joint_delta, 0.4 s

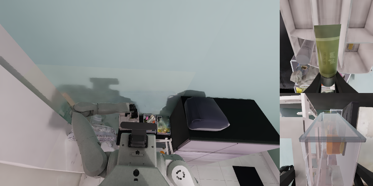R joints 59 -36 32 108 -135 43 72, 75 -234 71, 98 -21 2, 1 -5 -100, 71. L joints 86 39 -112 -106 -126 -54 -24, 494 43 174, 1 -17 -99, 99 11 -1, 18. Camera -62 -3 1315, 62 1 -78, 5 -100 2

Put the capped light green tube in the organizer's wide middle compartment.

R500500500500500500500459 L468493503524478518507486
